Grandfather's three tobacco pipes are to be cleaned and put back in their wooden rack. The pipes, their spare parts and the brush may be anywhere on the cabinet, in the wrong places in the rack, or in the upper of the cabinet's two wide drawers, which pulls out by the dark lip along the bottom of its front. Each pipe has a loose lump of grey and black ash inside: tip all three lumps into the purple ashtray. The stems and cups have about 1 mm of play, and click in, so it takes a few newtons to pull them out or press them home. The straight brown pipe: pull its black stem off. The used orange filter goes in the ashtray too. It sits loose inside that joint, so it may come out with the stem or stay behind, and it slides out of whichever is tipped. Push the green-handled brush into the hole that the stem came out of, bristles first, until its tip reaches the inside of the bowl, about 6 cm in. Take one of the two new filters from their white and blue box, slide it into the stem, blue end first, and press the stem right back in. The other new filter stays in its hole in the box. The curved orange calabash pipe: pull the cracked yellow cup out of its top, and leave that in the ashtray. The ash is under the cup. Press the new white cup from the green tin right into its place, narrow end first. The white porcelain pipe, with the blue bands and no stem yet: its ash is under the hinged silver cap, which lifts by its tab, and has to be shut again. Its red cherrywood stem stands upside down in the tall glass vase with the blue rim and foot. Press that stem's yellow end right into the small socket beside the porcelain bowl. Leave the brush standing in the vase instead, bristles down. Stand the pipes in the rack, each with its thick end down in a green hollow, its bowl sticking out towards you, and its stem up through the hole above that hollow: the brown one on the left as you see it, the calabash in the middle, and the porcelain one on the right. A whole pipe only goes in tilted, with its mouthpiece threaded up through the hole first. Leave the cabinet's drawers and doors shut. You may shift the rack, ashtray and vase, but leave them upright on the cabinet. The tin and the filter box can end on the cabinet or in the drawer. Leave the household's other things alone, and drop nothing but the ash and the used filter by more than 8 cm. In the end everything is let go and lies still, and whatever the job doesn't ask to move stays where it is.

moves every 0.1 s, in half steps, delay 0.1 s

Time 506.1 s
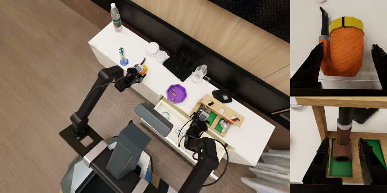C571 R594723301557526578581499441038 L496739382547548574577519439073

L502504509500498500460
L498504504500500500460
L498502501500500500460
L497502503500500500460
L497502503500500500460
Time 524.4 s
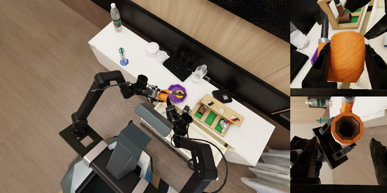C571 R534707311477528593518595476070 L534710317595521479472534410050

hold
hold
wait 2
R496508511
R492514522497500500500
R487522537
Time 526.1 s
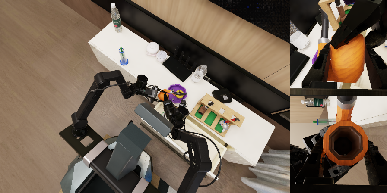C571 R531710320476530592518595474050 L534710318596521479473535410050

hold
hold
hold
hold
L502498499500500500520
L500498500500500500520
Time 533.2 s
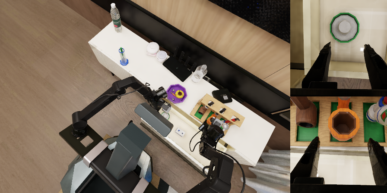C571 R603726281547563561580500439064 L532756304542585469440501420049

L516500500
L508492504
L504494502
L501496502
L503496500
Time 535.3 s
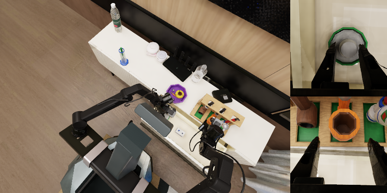C571 R603726281547563562579500439064 L540767301540587471441500419031

L500500500502500499473
L500500497500500500473
L500498497500500500473
L499480498
L496462498
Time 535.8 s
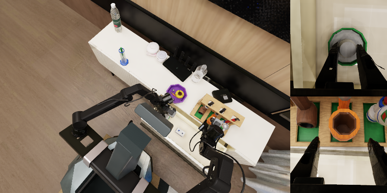C571 R603726281547563562579500439064 L540767301541587471442500419028

L500444500
L501440502
L501462502
L500486500
hold
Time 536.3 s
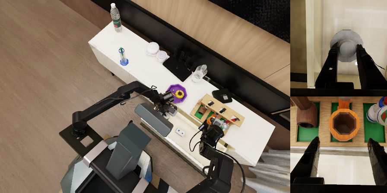C571 R603726281547563562579500439064 L540756301542586471442501419028

L496506498
L497504500
hold
hold
hold
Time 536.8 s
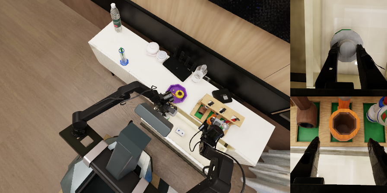C571 R603726281547563562579500439064 L540757301541587471442501419028

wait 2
R474496506507502515500 L500478500
R448492513516502531500 L500458500499502498490
R419486519526500546512 L505436506493506480490
R406480522531502555512 L512426514491508461490
R406480525529500559507 L507432520488508455490
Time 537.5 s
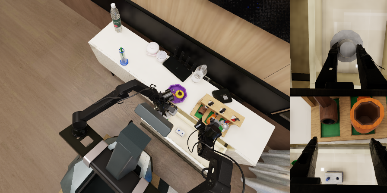C571 R592725283533564569573528438071 L541749300547582467439503421028

R411478525527500561500 L498444520487508456490
R420482523525502560500 L497450515487510456490
R423486523522500563500 L498450513488510458490
R428488524519500563500 L500446516488508455490
R434490524517500564500 L501444517488508455490
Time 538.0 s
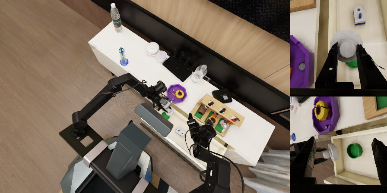C571 R571720290500555583541576449075 L542734303570553453436518425028

R438494523516498565500 L500448516488510455490
R443496522513496565500 L500450513488510455490
R448496523512494563500 L500450513487510456490
R454496523510494565500 L499450514487510456490
R458496522507494564500 L500452516488508455490
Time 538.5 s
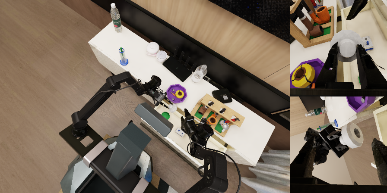C571 R557714296472533590488592463075 L542719306579516441440533428028

R460494518507492564500 L500452516490508454490
R469496513504494549500 L501464510494508465490
R478502508502496530500 L501476507499504474490
R487506503499496514500 L501486504500502484490
R493508501 L500492503504500492490
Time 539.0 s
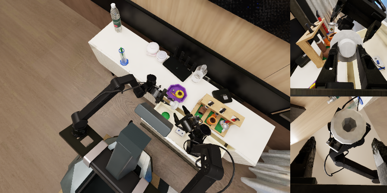C571 R550711300458513590452581466075 L543710308576489437446542427028

R497506500 L500498503
R499506498 L500496503
R500504500 L500496503
R498504501 L500496503
R500504500 L500496503
hold
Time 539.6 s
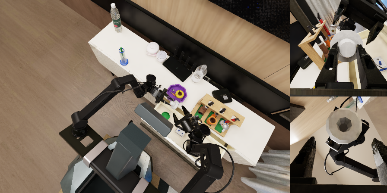C571 R549711300457513589451580465075 L543710308576488437447544428028

hold
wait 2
R498502513
R492502525
R485504541
R480504548503496500500
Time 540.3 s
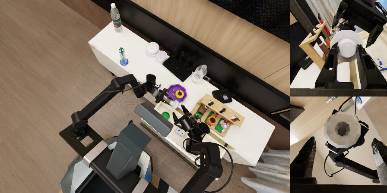C571 R548712302457514589452580465075 L543710308576488437447544428028

R481504540
R488504529
R493504516500500500460
R496500508500500500460
R497498503500500500460
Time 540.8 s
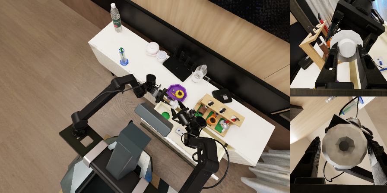C571 R546713309455513589452580464059 L543710309576488437447545428028

R498498501500500500460
R498500501500500500460
R498500501500500500460
L499502498500500500520
L499502498500500500520
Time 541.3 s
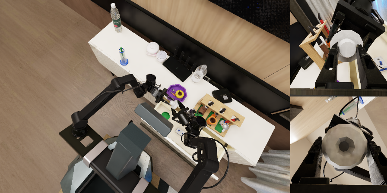C571 R545713309455513589452580464056 L543710309576488437447545428029

L497502500498500501516
R501496502 L496502501
R521496490497498484490 L477504519
R539498481494498468490 L457506536
R562494471488496452490 L457512542
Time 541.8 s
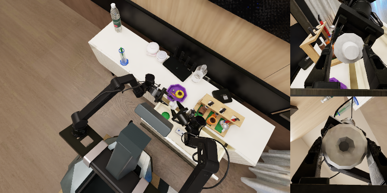C571 R545715308454519587459582461056 L540709310576487436447545428046

R578488465487496441490 L462514532
R583484462485496439490 L479512515
R583482462487496438490 L493508504
R580486461484496438490 L499506498
R577490461482494439490 L499506498
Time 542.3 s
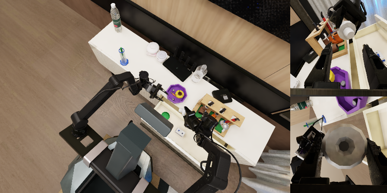C571 R562718299467552579509585448056 L534710316576487437448546428046

R576492460484494438490 L499504498
R576494460484494438490 L499504498
R572496458484494440490
R572498458484494440490
R573498457484494438490
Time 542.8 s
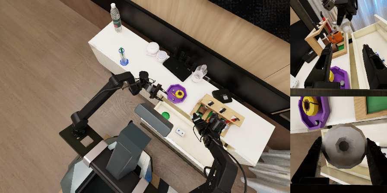C571 R580719289498574568556557440056 L534710316576487437448545428046

R572500458484494438490
R570500456485494439490
R570500456485496439490
R553502463487498453490
R535504473493498470490
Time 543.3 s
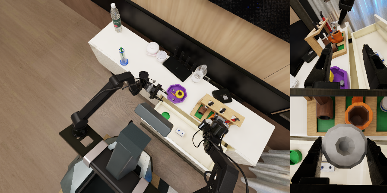C571 R597719280535573558580509440056 L534711316576487437448545428046

R518502485498500486490
R509502492
R505500496
R505500496
R505500496
